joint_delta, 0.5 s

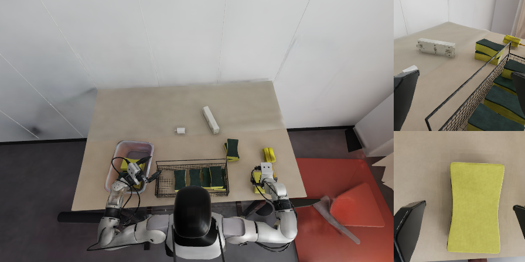R joints 5 -83 -18 -10 94 65 -14, 252 -308 75, 45 1 -89, 4 -100 0, 79. L joints 26 76 31 -17 -75 2 -46, 260 197 216, 66 -75 -8, -75 -66 0, 80. Camera -82 -21 1110, 50 3 -86, 3 -100 -2

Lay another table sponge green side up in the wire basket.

R496458487543539553513501 L500500500500500500500499
